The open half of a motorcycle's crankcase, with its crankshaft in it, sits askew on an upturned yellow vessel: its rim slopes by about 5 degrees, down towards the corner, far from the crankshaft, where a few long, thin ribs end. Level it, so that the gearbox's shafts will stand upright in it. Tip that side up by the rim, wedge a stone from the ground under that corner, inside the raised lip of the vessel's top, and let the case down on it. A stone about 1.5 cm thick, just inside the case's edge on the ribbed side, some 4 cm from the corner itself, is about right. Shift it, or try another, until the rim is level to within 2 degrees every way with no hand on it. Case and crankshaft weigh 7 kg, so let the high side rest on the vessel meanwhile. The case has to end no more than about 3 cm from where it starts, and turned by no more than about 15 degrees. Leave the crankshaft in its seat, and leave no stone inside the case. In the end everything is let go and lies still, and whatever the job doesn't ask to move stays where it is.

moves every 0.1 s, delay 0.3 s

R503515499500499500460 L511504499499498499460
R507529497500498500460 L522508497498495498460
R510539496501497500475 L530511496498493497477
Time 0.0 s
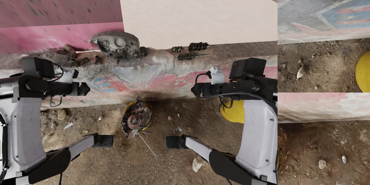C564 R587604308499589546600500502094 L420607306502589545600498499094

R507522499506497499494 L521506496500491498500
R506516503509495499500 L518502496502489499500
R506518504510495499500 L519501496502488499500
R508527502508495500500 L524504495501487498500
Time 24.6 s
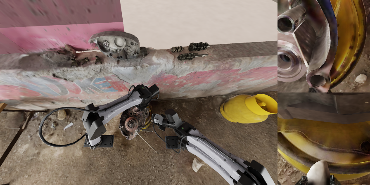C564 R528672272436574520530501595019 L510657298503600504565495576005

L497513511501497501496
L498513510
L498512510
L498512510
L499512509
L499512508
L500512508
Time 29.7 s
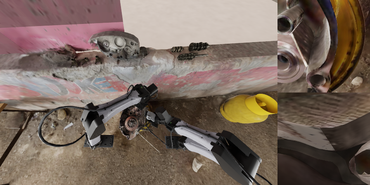C564 R516677277435574516529505596019 L509658300504600504563494578004

R504507498 L499516506
R504506498 L498516506
R504505498 L498516506
R504505497 L498516506
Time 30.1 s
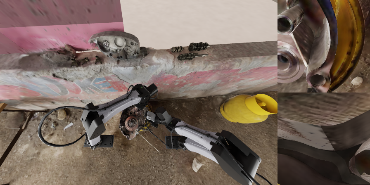C564 R515678277434574517529504596019 L509658300504600504563494578004

R504505497 L498516505
R504505497498501498500 L498516506
R504504497498501498500 L498516506
R503504497498500498500 L498516505
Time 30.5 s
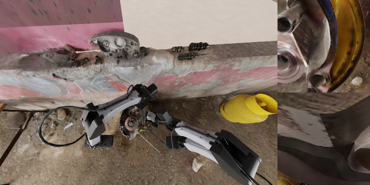C564 R516678277434573518530503595019 L509658300504600504563494578004

R503504497 L498516505
R503504497 L498516505
R503504497 L499515505
R503504497 L498516505
R503504497 L498515505
R503503497 L498516505
R502503498 L498515505
R502503498 L498515505
R502503498 L498515505
R502503498 L498515505
R502503498 L498515505
R502502498 L498515505
R502502498 L498515505
R502503498 L498515505
R502502498 L498515505
R502502498 L498515505
R502503498499500499514 L498515505
R502503498499500499513 L498515505
R508498496499500499508 L498515505
R514493494 L498515505
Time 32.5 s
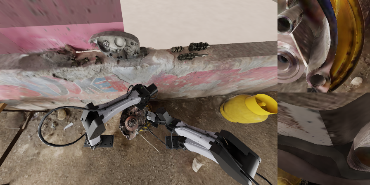C564 R516678277434573518530503595021 L509658300504600504563494578005

R523488490500500498500 L498515505
R527481489502500500500 L498515505
R526470491505499502500 L498515505
R522458495509497505500 L498515505
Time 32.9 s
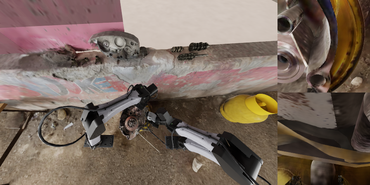C564 R520679275438576516531506595031 L509658300504600504562494578005

R518448497509496507500 L498515505
R517442497508495507500 L498515505
R505449502508494508500 L498515505
R495460505509493508500 L498515505
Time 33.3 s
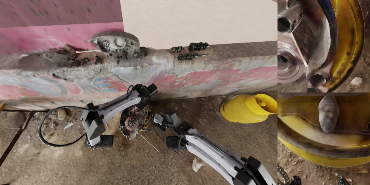C564 R533674270442580517535506593031 L509658300504600504562494578005

R489473506509493508500 L498515505
R487473512511495509500 L498515505
R485471517514496510500 L498515505
R484470520515497510500 L498515505
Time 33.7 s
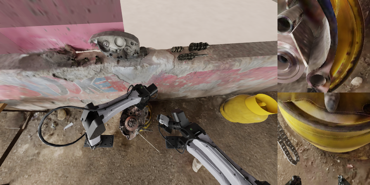C564 R538668267443581513534509594031 L509658300504600504562494578005

R485472520514498510500 L498515505
R487477519512499508500 L498515505
R491484515509499506500 L498515505
R494490512507500504500 L498515505
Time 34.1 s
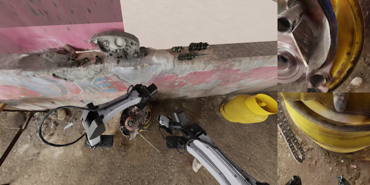C564 R537666266441579513531508595031 L509658300504600504562494578005

R496493509505500502500 L498515505
R498496507504501501500 L498515505
R499498504 L498515505
R500500502 L498515505
